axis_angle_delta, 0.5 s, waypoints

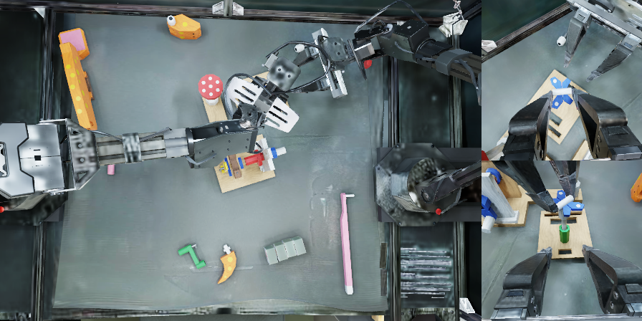R 240 -154 73, -28 81 -51, 95 32 -1, 40. L 214 -100 111, 61 -35 -71, -52 -86 -2, 25. Camera 10 10 846, 5 -6 -100, 1 -100 6

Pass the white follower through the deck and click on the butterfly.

right position: 0.0 0.0 0.0; rotation: 0.49 -0.86 0.16 0.1; gripper: 4.0
left position: -0.1 0.2 -1.0; rotation: 0.03 0.68 0.74 0.7; gripper: 0.0
